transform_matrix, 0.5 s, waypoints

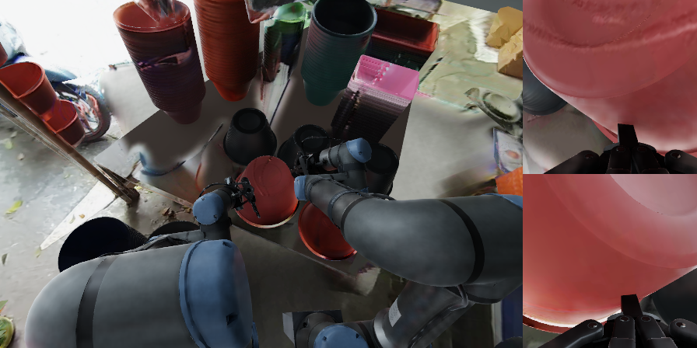R 579 -170 244, 23 54 -81, 83 32 45, 0. L 497 47 244, 53 -23 -81, -83 -33 -45, 0. Camera 126 -4 1070, 47 -4 -88, -4 -100 2
right matrix: -0.500 0.835 0.231 0.579 0.781 0.318 0.538 -0.170 0.375 0.449 -0.811 0.244; gripper: 0.000
left matrix: 0.160 -0.830 0.534 0.497 -0.917 -0.325 -0.232 0.047 0.366 -0.453 -0.813 0.244; gripper: 0.000

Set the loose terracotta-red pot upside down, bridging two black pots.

right matrix: -0.477 0.843 0.250 0.613 0.792 0.288 0.539 -0.179 0.382 0.454 -0.805 0.331
left matrix: 0.118 -0.840 0.530 0.540 -0.919 -0.294 -0.261 0.035 0.375 -0.456 -0.807 0.331
